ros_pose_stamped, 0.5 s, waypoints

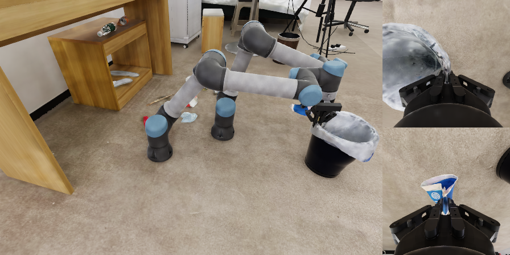R -147 -690 182, 20 28 -94, -82 57 -1, 13. L -392 -471 268, -8 -10 -99, 64 76 -13, 7. Camera -853 399 885, 71 -32 -63, -41 -91 0
right_pose: {position: {x: -0.1469, y: -0.6898, z: 0.1820}, orientation: {x: -0.460, y: 0.871, z: 0.078, w: 0.154}}
right_gripper: {position: 0.0131}
left_pose: {position: {x: -0.3916, y: -0.4713, z: 0.2680}, orientation: {x: -0.343, y: -0.937, z: 0.062, w: 0.020}}
left_gripper: {position: 0.0068}

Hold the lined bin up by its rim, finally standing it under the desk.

right_pose: {position: {x: -0.1467, y: -0.6898, z: 0.1820}, orientation: {x: -0.459, y: 0.871, z: 0.077, w: 0.154}}
right_gripper: {position: 0.0000}
left_pose: {position: {x: -0.3906, y: -0.4712, z: 0.3130}, orientation: {x: -0.341, y: -0.938, z: 0.062, w: 0.020}}
left_gripper: {position: 0.0000}
